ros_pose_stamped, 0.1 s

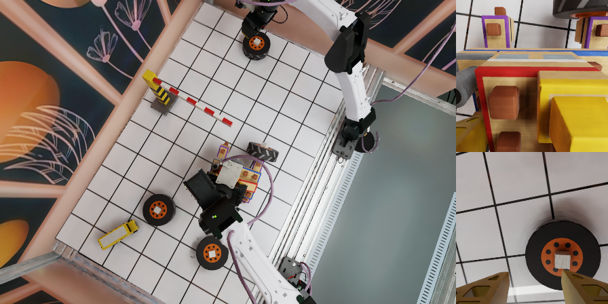R 496 -443 138, 30 7 -95, -17 -98 -12, 42. L 329 78 158, 6 -46 -88, -99 -12 0, 63. Camera 302 123 924, 8 -16 -98, -89 -46 0
right_pose: {position: {x: 0.4964, y: -0.4432, z: 0.1383}, orientation: {x: -0.983, y: 0.093, z: -0.149, w: 0.049}}
right_gripper: {position: 0.0416}
left_pose: {position: {x: 0.3289, y: 0.0775, z: 0.1578}, orientation: {x: 0.727, y: -0.643, z: 0.181, w: 0.158}}
left_gripper: {position: 0.0632}

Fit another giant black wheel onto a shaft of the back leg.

right_pose: {position: {x: 0.4783, y: -0.4594, z: 0.1130}, orientation: {x: -0.990, y: 0.105, z: -0.097, w: 0.011}}
right_gripper: {position: 0.0418}
left_pose: {position: {x: 0.3229, y: 0.0837, z: 0.1400}, orientation: {x: 0.732, y: -0.644, z: 0.150, w: 0.164}}
left_gripper: {position: 0.0507}
